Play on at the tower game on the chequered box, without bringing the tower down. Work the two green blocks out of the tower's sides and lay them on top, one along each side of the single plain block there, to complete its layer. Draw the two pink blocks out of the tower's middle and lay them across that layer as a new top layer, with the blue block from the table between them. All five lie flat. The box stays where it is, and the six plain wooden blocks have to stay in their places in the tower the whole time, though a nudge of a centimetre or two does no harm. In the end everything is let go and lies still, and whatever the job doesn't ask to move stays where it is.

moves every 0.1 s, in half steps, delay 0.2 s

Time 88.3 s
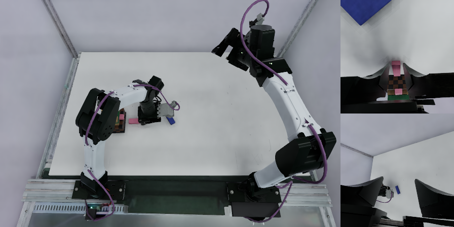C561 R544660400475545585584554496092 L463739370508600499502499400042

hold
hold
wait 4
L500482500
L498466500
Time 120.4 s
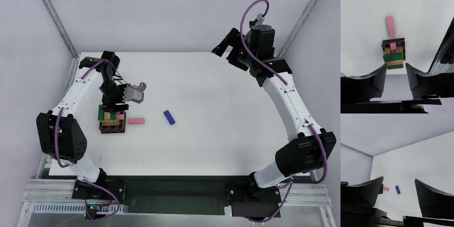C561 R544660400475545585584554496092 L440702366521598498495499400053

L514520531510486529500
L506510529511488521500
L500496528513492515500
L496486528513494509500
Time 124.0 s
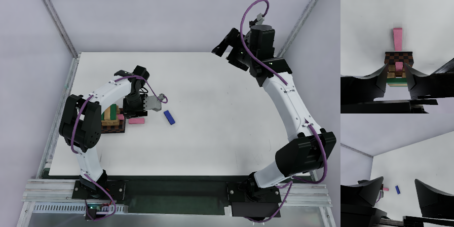C561 R544660400475545585584554496092 L448723371501600503503503400048

L487524485492500501500
L489516489494500502500
L494506498
hold
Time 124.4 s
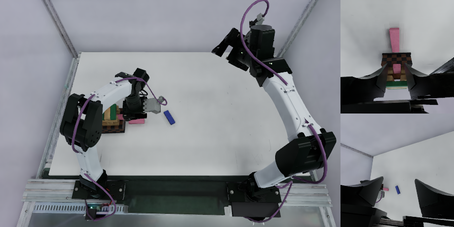C561 R544660400475545585584554496092 L447726369500600500503500400048

hold
hold
L492500497498500502500
L486502497
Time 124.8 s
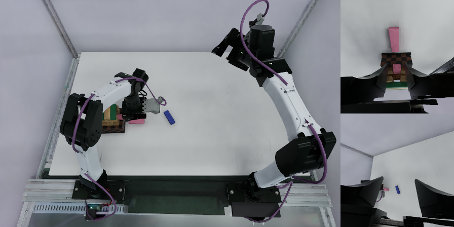C561 R544660400475545585584554496092 L446726369500600499503499400048

L484502497498500504500
L480502495498500506500
L480502497499500508500
L480500497499500508500
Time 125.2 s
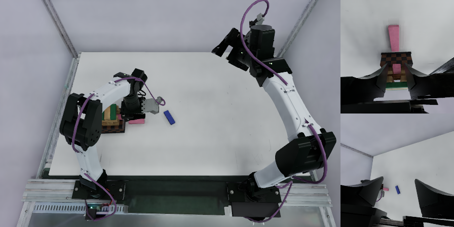C561 R544660400475545585584554496092 L445727369500600499503499400048

L478500498499500510500
L476498500501500510500
L478498500501500510500
L482498499501500508500
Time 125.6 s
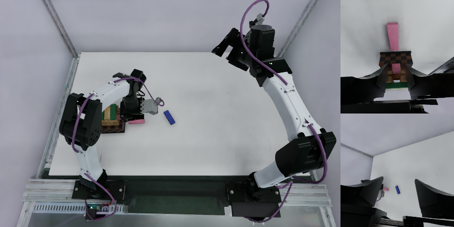C561 R544660400475545585584554496092 L444727369499600498503498400048

L486498501501500508500
L490496501502500506500
L490496501
L490496501
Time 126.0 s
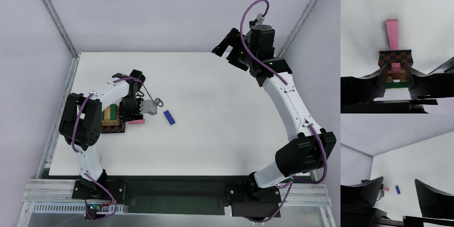C561 R544660400475545585584554496092 L442727369497600498503498400048

L492496501
L494496500
L496498500
hold
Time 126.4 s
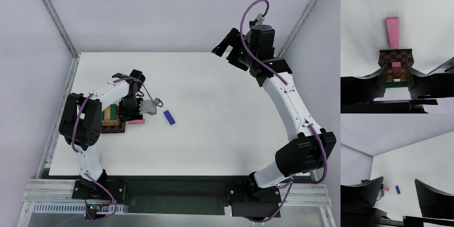C561 R544660400475545585584554496092 L441727369495600499503499400048

hold
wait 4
L502500500500500500495
L502500500500500500495
L502500500500500500495
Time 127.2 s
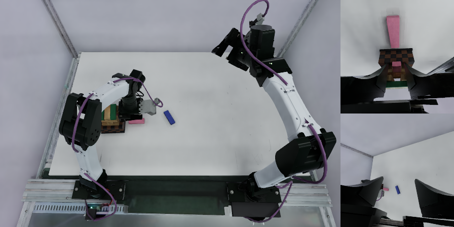C561 R544660400475545585584554496092 L441727369494600499503499400048

L502500500500500500495
L502500500500500500495
L502500500500500500495
L502500500500500500495
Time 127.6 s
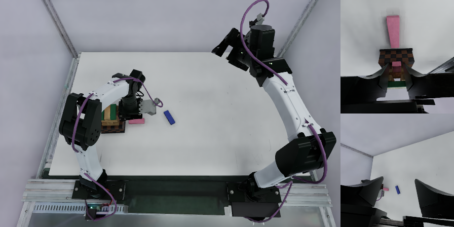C561 R544660400475545585584554496092 L441727369494600499503499400041

L502500500500500500495
L502500500500500500495
L502500500500500500495
L500500500500500500495
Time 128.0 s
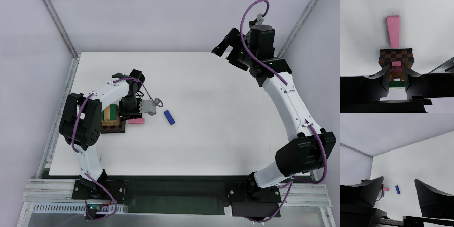C561 R544660400475545585584554496092 L441727369494600499503499400034

L500500500500500500495
L500500500500500500495
L500500500500500500495
L500500500500500500495
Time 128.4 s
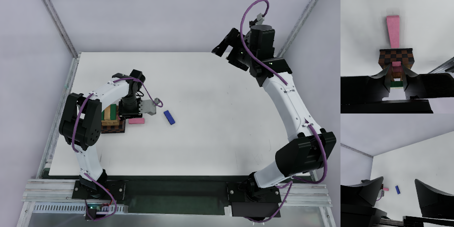C561 R544660400475545585584554496092 L441727369494600499503499400028

L500500500500500500495
L500500500500500500495
L500500500500500500495
L500500500500500500495
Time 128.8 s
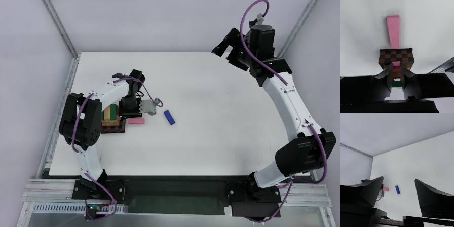C561 R544660400475545585584554496092 L441727369494600499503499400024

L506500498500500498509
L514500495
L520500495500502496500
L527500494
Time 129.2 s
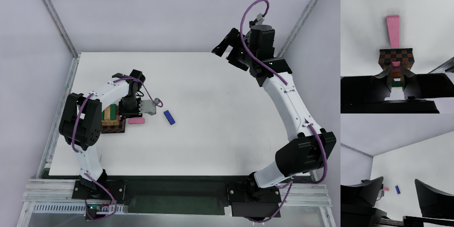C561 R544660400475545585584554496092 L441727369494600499503499400024

L532496494
L534490496
L532486498500498494500
L532480500501498492500
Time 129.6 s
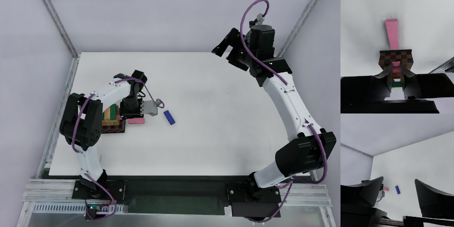C561 R544660400475545585584554496092 L443727369494600499501499400024

L532482502501498492500
L534484500501498492500
L534488502503498492500
L534490504503498492500
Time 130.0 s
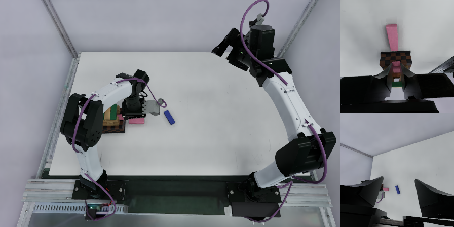C561 R544660400475545585584554496092 L446726369496600499501499400024

L532492504503498492500
L528492506503498492500
L524492506503498492500
L522492506503498492500
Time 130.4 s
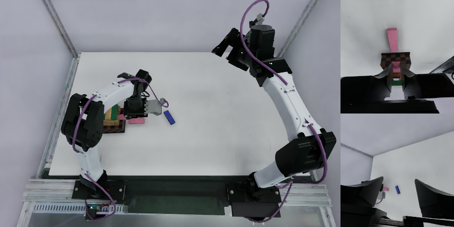C561 R544660400475545585584554496092 L448725369497600500501500400024

L522492506502498494500
L520492505502498494500
L518494505500500494500
L512496503
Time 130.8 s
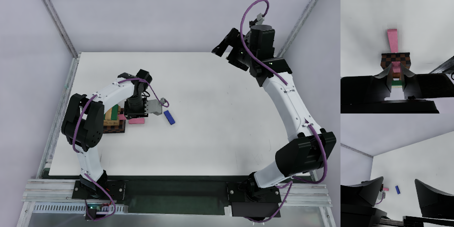C561 R544660400475545585584554496092 L449725369498600500501500400024

hold
hold
L498504498
L498504498
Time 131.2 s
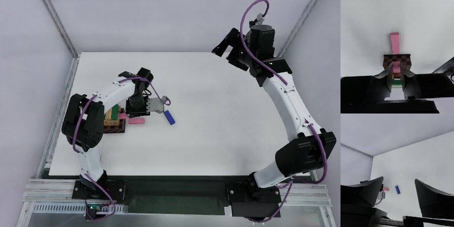C561 R544660400475545585584554496092 L451724370501600501502501400024

hold
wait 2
L506498498500500500490
L516494499
L528492502
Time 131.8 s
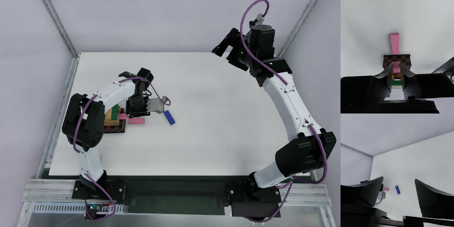C561 R544660400475545585584554496092 L451724369500600501502501400024

L538492505
L540490503
L538490501
L530474496500496504490
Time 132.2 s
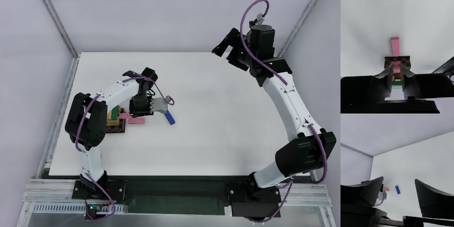C561 R544660400475545585584554496092 L455724370501600501500501400023

L522458496500494506490
L513440491497492508490
L505432488497492510490
L497428484495492514490
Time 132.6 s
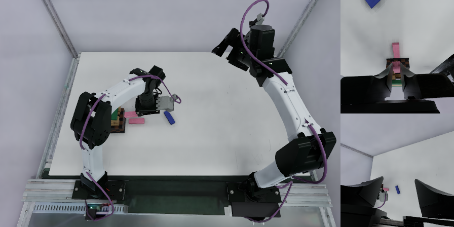C561 R544660400475545585584554496092 L462720370501600501501501400023

L495430480495492516490
L480438476493492516490
L462446475493492516490
L440470476495494514490
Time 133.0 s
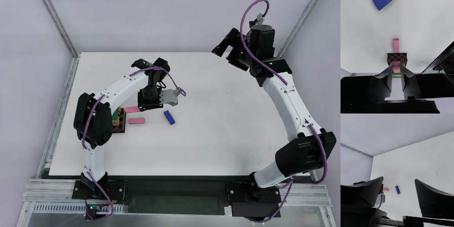C561 R544660400475545585584554496092 L465709370499600501503501400023

L425486479497494512490
L419496484502496506490
L413496488504498504490
L418494496508502501490
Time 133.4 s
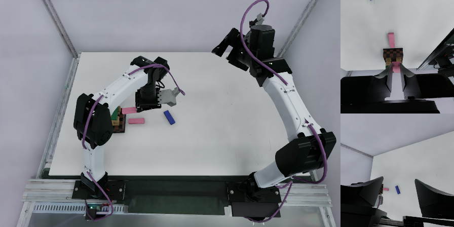C561 R544660400475545585584554496092 L460706366494600495506496400023

L426498501510504501490
L428502501510506501490
L426504501508506501490
L436502501508506501490
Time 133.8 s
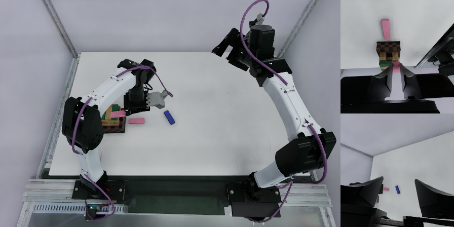C561 R544660400475545585584554496092 L449707363493600494509495401023

L444500504508506501490
L464496505508506501490
L476496504508506501490
L482494505508506501490
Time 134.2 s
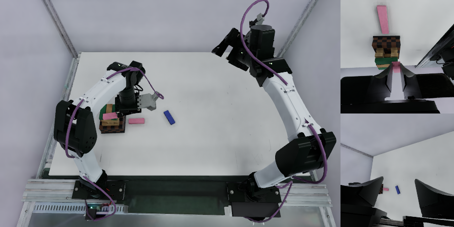C561 R544660400475545585584554496092 L441709362493600494509494401023

L482494503508506503490
L482492503508504503490
L482492501506504502490
L484492501506502502490
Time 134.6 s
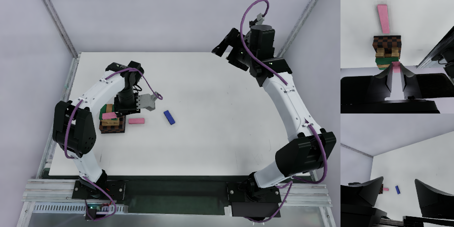C561 R544660400475545585584554496092 L441709363494600495508495400023

L488494503
L494500502
hold
hold
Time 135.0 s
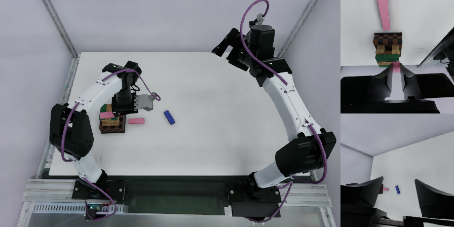C561 R544660400475545585584554496092 L439708363493600498506498400023

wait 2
L502504498500502500490
L502506496500504502490
L500506498500504504490
L500504498502506506490
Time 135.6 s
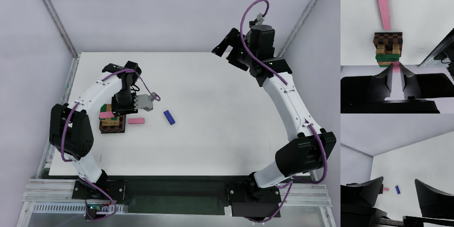C561 R544660400475545585584554496092 L439708363493600498506498400023

L500504502502506506490
L502506500502506506490
L504504500502508506490
L504506498502508506490
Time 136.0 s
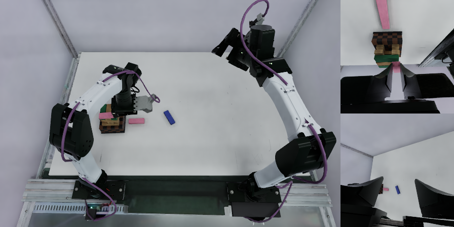C561 R544660400475545585584554496092 L437709362490600498505498400023

L504506498502508506490
L504506498502508506490
L504506500502508504490
L504508500502506504490
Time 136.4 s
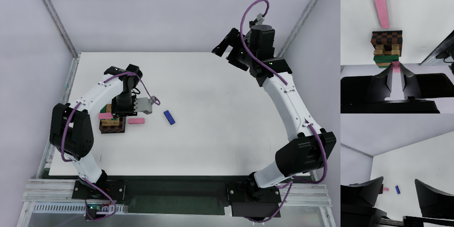C561 R544660400475545585584554496092 L437710362488599498504499400023

L506506500502506502490
L506502500
L508498501
L508498501
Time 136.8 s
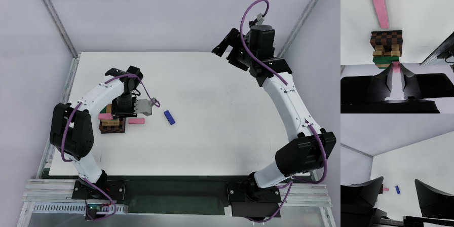C561 R544660400475545585584554496092 L436712362486599499502499400023

L508498499
L508498499
L508498499
L504498498
hold
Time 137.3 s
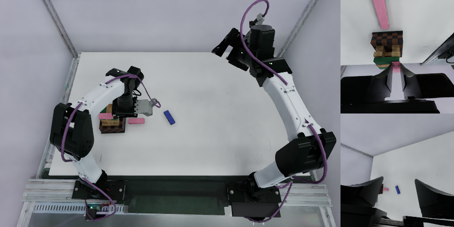C561 R544660400475545585584554496092 L437712362486599499501499400023

hold
hold
L500498500500500500521
L500498500500500500521
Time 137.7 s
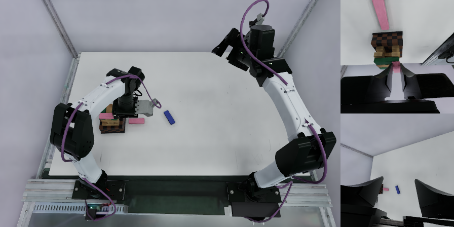C561 R544660400475545585584554496092 L437712362486599499500499400023

L500498500500500500518
hold
hold
hold
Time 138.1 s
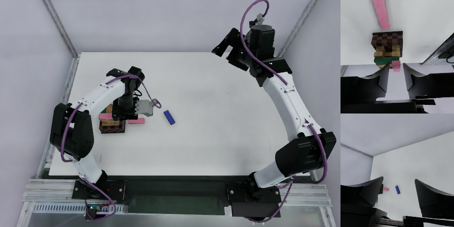C561 R544660400475545585584554496092 L437711362486599500500500400043

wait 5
L518496501
L538490503
L561498512500498494500
L574506523499494490500
L584536534495488484500
L593560541491484479500
L592582533492486477505
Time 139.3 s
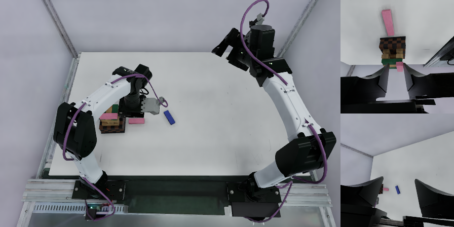C561 R544660400475545585584554496092 L446710365488599504496503400043

L588596530495486480505
L569598517497488484500
L553596510497490488500
L536584501497490492500
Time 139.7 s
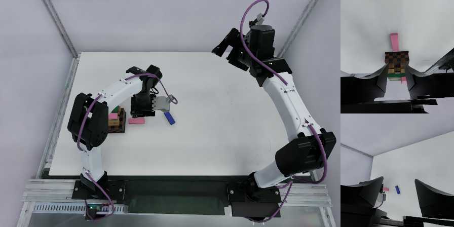C561 R544660400475545585584554496092 L457719370495600501499501400047

L526572498494492496500
L518552497496492496500
L514540495494492498500
L509532493494492498500
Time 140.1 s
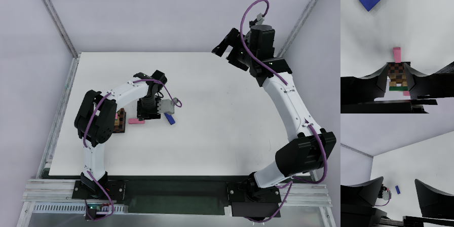C561 R544660400475545585584554496092 L462728371498600502500502400047

L505530490492494497500
L505528488492494499500
L503528486492494499500
L503526488492494499500
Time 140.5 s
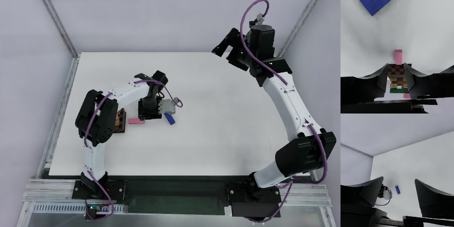C561 R544660400475545585584554496092 L463729372499600503501503400047

L501518490494496500500
L502508496
hold
hold
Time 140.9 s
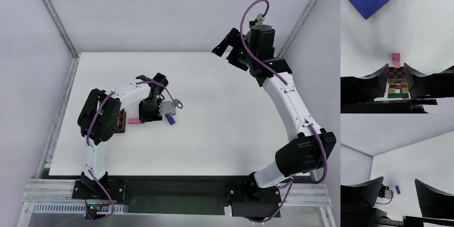C561 R544660400475545585584554496092 L463733370499600499503499400047

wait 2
L500508500
L500516500
L500522500
L500518502
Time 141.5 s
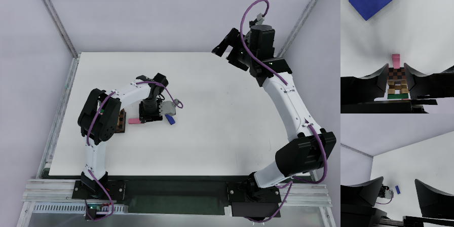C561 R544660400475545585584554496092 L463733370499600499504499400047

L502518502
L502518504
L502520502
L502524502
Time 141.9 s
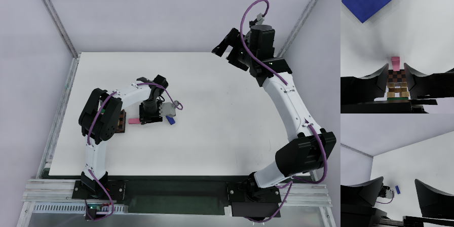C561 R544660400475545585584554496092 L463736370499600499504499400047

L502520502
L502512502
L502506502
hold
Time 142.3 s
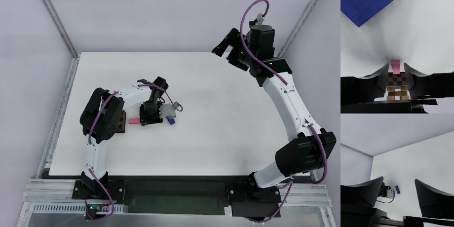C561 R544660400475545585584554496092 L463739370499600499504499400047

hold
hold
hold
L500500500500500502480
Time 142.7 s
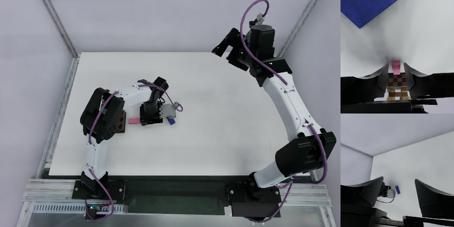C561 R544660400475545585584554496092 L463739370499600500504500400047

L498500500500500502480
L498498500500500500467
L498496502500500500480
L498496502500500500486
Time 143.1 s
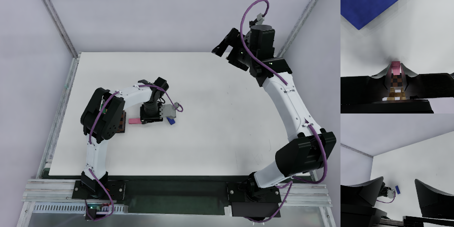C561 R544660400475545585584554496092 L463739370499600499503499400026

L498496502500500500486
L498496502500500500486
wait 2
L500480502
L504462502
L508432505
L511404509
L511376511506500498490
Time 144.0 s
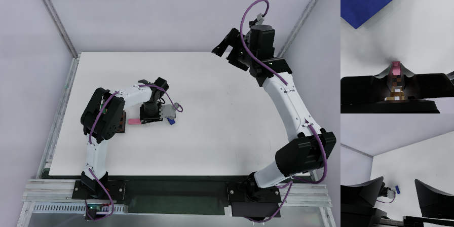C561 R544660400475545585584554496092 L463738369498600498503498400023

L508358507506502498490
L500342504506502498490
L494336504506504498490
L472360502
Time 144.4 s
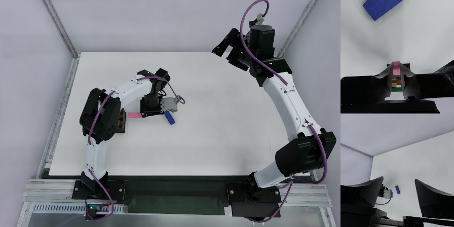C561 R544660400475545585584554496092 L465725372499600499503499400023

L450384498
L418432496
L400464503
L393484508
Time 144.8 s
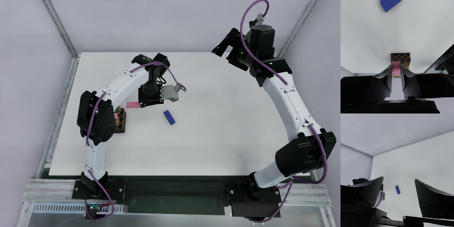C561 R544660400475545585584554496092 L464708374500600501503501400023

L395496508504506500490
L413500514506508498490
L426500519508510499490
L446494520510510497490
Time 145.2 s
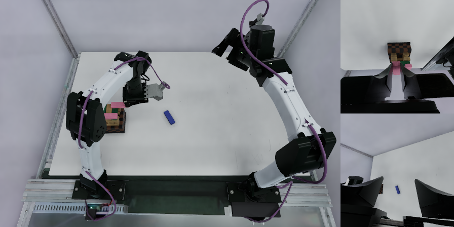C561 R544660400475545585584554496092 L448708374498600497505497400023

L461492519510510497490
L475486514510508497490
L487482511510508497490
L493482508510506497490
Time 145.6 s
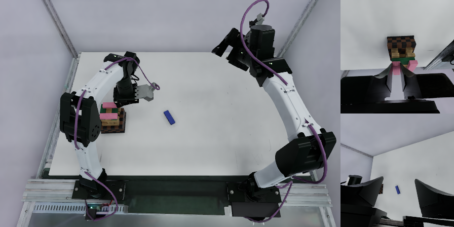C561 R544660400475545585584554496092 L439710375498600496504496400023

L494482506508504497490
L494482504508504499490
L494482504508502499490
L496482504508502499490
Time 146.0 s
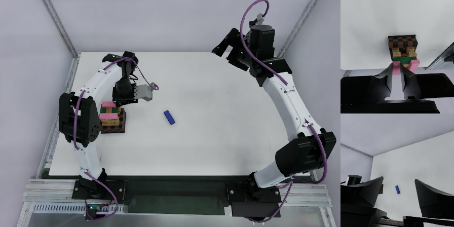C561 R544660400475545585584554496092 L439710376498600497502497400023

L496488504
L496496504
L498504502
L498506500
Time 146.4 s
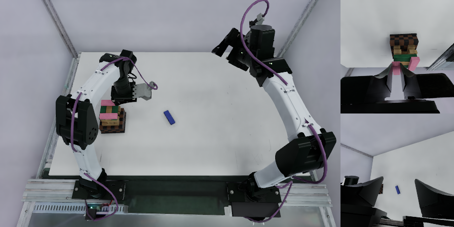C561 R544660400475545585584554496092 L438708376499600501501501400023

L500504500
hold
hold
hold
